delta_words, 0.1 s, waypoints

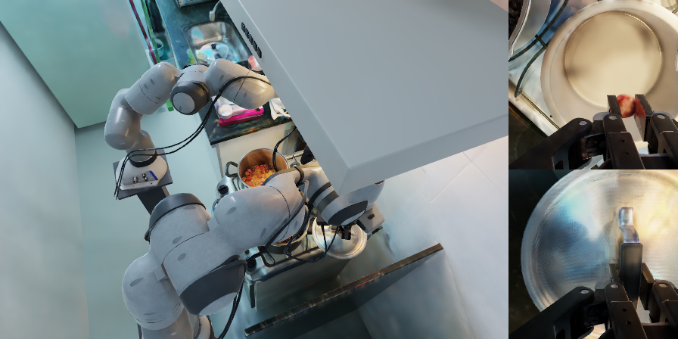R 274 968 407, 0 100 0, 18 0 98, 17. L 257 1018 628, -2 100 -1, 37 2 93, 17. Camera 1223, -1 83 56, 100 1 0

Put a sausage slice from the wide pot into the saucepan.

R right 0 tipaway 0 close 17 L right 8 down 1 near 2 tipaway 1 cw 2 open 1
